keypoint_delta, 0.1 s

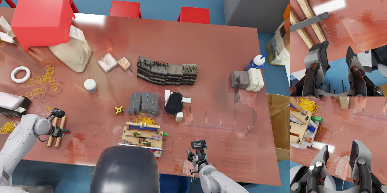R 268 1204 277, -20 62 75, 98 10 18, 42. L -469 1263 375, 15 98 10, 92 -10 -37, 31. Camera 1396, 1 90 44, 100 -1 0

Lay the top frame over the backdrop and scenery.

R500500500496500499505500501 L483513507496502497485500494
